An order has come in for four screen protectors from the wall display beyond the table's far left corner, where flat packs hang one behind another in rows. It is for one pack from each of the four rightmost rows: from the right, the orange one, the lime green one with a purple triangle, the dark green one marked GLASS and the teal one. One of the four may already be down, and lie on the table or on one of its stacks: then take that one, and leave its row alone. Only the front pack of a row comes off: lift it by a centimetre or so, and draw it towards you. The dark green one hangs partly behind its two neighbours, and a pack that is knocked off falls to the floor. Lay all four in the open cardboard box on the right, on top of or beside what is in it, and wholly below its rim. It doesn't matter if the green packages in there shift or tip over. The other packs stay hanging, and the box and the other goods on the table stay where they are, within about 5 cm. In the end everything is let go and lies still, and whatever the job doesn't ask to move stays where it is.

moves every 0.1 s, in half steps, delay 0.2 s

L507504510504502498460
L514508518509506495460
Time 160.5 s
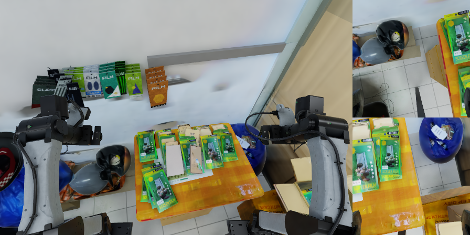C551 R600645342499589546600501501099 L422642339496587549600503503098

L526514532517510493465
L541514539523514488483
L553512540526518486492
L557510540527520483500
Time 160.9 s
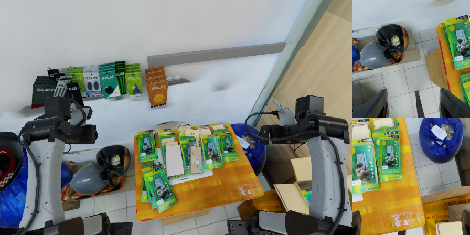C551 R600645342499589546600501501099 L423647345498584554600502501043

L559510539527520483500
L562510539525520482500
L561510538525522482500
L559508539525522482500
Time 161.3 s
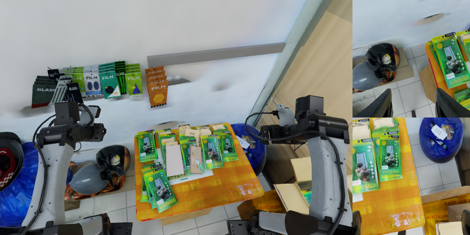C551 R600645342499589546600501501099 L429651354507576565600497492043

L559508539524522481500
L561506538524522481500
L559508539524524481500
L560514540522524482500
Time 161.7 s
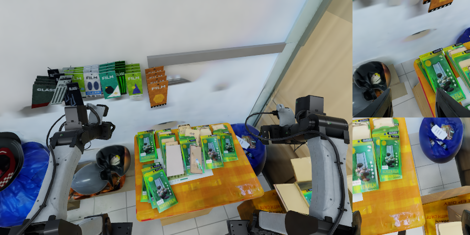C551 R600645342499589546600501501099 L436654363518565574598492483043

L558520541520524482500
L559528543516526483500
L557528542516526483500
L558526544517526484500
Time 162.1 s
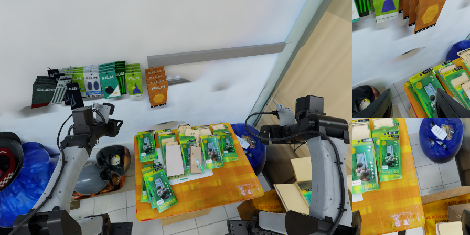C551 R600645342499589546600501501099 L442656371529551581595489472043

L557526542517526484500
L557526542515526485500
L554528541515528485500
L553526544515528485500
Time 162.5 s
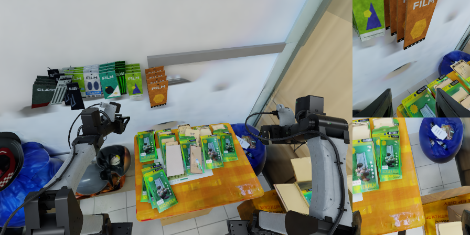C551 R600645342499589546600501501099 L448660381540538583591488461043

L553526544516528487500
L553526544516528487500
L550524543517528489500
L548518547517528489500
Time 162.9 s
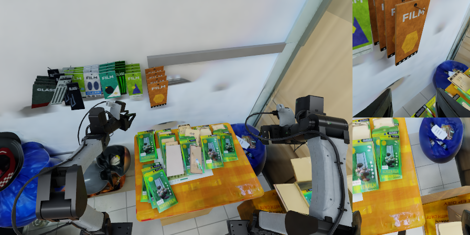C551 R600645342499589546600501501099 L454664390551526582586489450043

L546508552518530491500
L545494558522530490500
L536484537517524493500
L531486533515522494500
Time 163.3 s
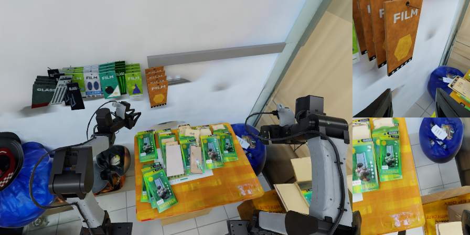C551 R600645342499589546600501501099 L458670400560516578580490441043

L530480534518520495500
L526482540519518497500
L522490524512516496500
L520486521512514496500
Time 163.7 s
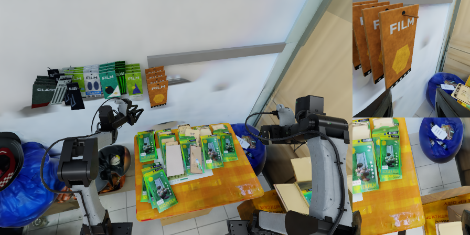C551 R600645342499589546600501501099 L460671406566510575575493435043

L518482520512514498500
L514482522511512499500
L511484521511510499500
L509482520512510498500
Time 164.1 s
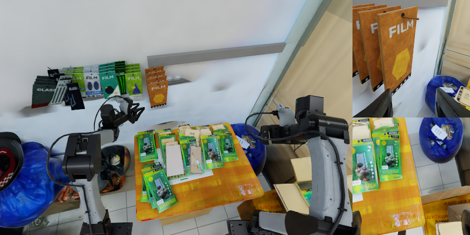C551 R600645342499589546600501501099 L461671409569507572573494432043

L509484520511510499500
L507486521511510499500
L506486515509508500500
L505484509506506499500
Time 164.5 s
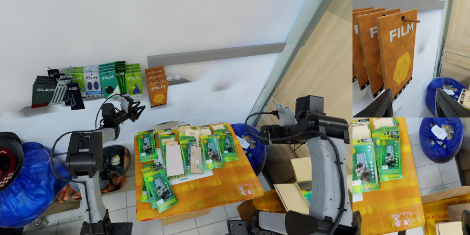C551 R600645342499589546600501501099 L462671412571504571571497429043

L506484506506506499500
L506482506506506499500
L506484506506504499500
L505484504504504500500
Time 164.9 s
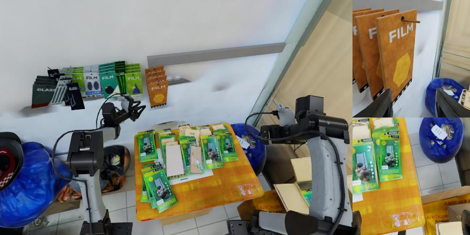C551 R600645342499589546600501501099 L462671412571503570570497429043

L504490503
L501494502
L501498502
hold
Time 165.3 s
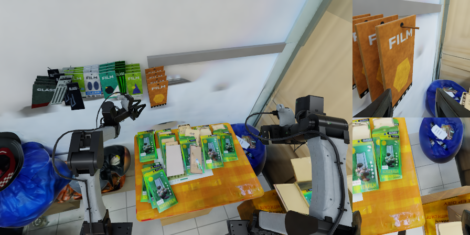C551 R600645342499589546600501501099 L462669413572501569569498428043

hold
hold
hold
hold
hold
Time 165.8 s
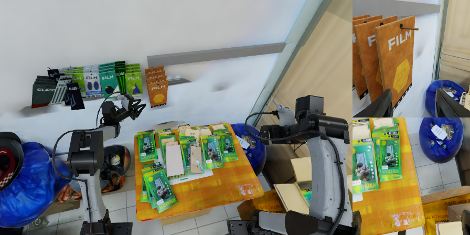C551 R600645342499589546600501501099 L463669413573501569569498427043

hold
L497504511500504500500
L494508519500508500500
L493514529500516500500
L488518533500520500500
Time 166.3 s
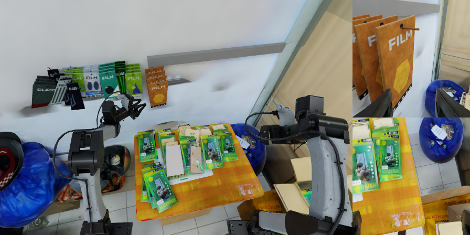C551 R600645342499589546600501501099 L463669415574501567567498426043

L480516535502520499500
L481516533502522499500
L486516533500522500500
L488516533500524500500
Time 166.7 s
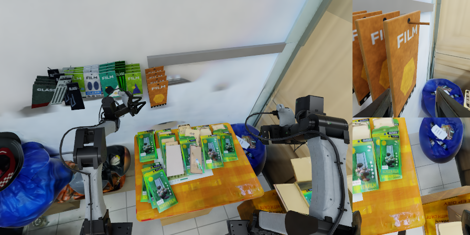C551 R600645342499589546600501501099 L461673422580501560560498420043

L496514531501524502500
L501514531503522501500
L512510530503518501500
L521510527503516501500
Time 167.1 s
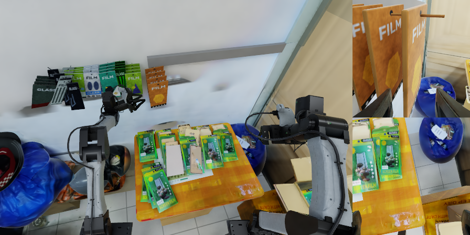C551 R600645342499589546600501501099 L461675429586501550550497414043

L532506522503512501500
L539504518504508500500
L553502515503506501500
L563504512
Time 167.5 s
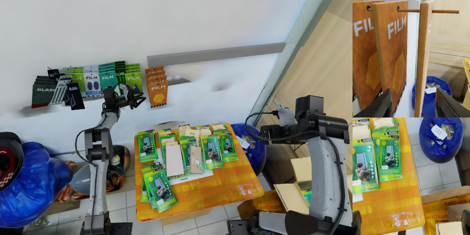C551 R600645342499589546600501501099 L462676435589501546546498411043

L558504512
L548504513
L533506514
L524506515
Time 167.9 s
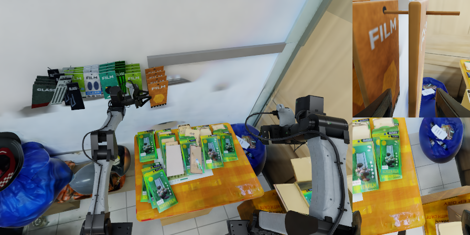C551 R600645342499589546600501501099 L471676436591501542542497409043

L517506511
L516506509
L513506507
L513506507
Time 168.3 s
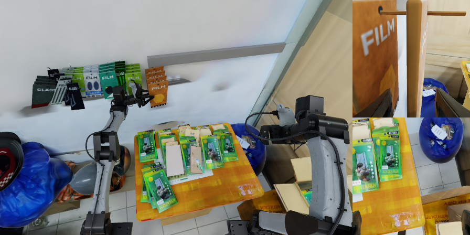C551 R600645342499589546600501501099 L473676437591501542542498409043

L510508506500496500495
L510508506500496500495
L510508506500498500490
L511508503500498500490
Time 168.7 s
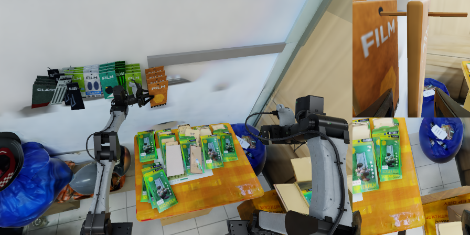C551 R600645342499589546600501501099 L473676437590501543543498410039

L511508503500498500490
L505504502500498500490
L501504502500498500490
L498506501498498501490
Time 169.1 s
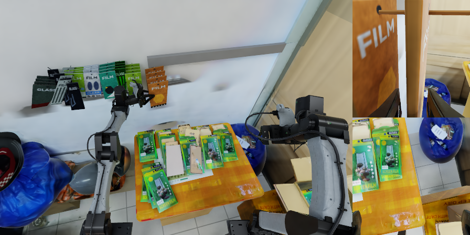C551 R600645342499589546600501501099 L475676437590501543543498410023

L497506499498500501490
L497502499500500500492
L496498500500500500494
L490498503500498500495
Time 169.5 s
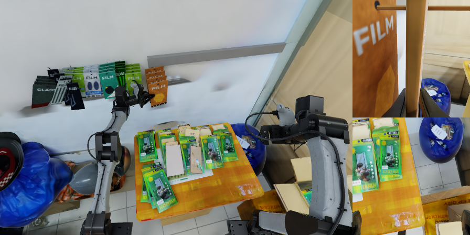C551 R600645342499589546600501501099 L476677437591501542542498409010

L490500503498496501495
L491500505498496501495
L491500505498496501495
L491494505498498501505
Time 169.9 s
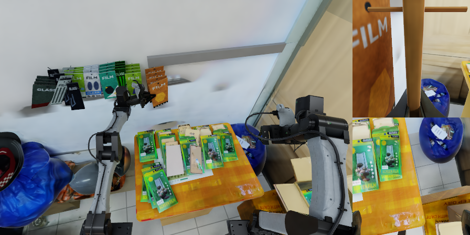C551 R600645342499589546600501501099 L477677437591501542542499409008

L491486505
L492480502
L494478501
L495478491
